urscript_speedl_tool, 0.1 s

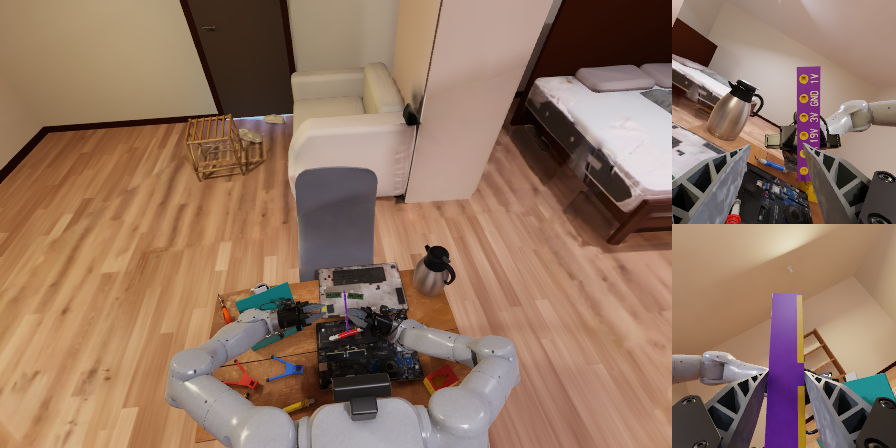R 10 1003 473, -89 -43 17, -8 51 86, 29. L -80 1025 492, 98 -7 20, 14 -49 -86, 43. Camera 1251, -3 75 66, 100 3 0

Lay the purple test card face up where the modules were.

speedl(in_tool([0.000, 0.000, 0.000, 0.00, 0.00, 0.00]), a=5) # right
rq_move(255) # right
speedl(in_tool([-0.001, 0.035, 0.038, -0.06, 0.21, 0.02]), a=5) # left
rq_move(119) # left
